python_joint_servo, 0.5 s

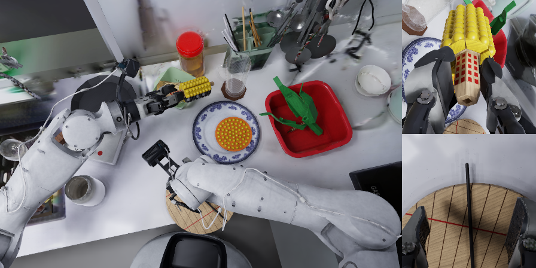R joints -11 -75 -7 -97 -15 31 61, 352 82 38, 19 29 -94, 81 -58 -2, 74. L joints 57 -49 -59 -96 -8 -5 -32, 529 107 211, 58 -79 -20, -43 -51 75, 22. Camera 218 -6 841, 32 5 -95, 16 -99 0
right.servo_j([-0.187, -1.313, -0.127, -1.689, -0.253, 0.545, 1.061])
right.gripper.move(0.074)
left.servo_j([1.001, -0.850, -1.037, -1.682, -0.134, -0.084, -0.552])
left.gripper.move(0.022)

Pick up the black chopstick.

right.servo_j([-0.223, -1.323, -0.148, -1.649, -0.268, 0.523, 1.026])
right.gripper.move(0.075)
left.gripper.move(0.000)
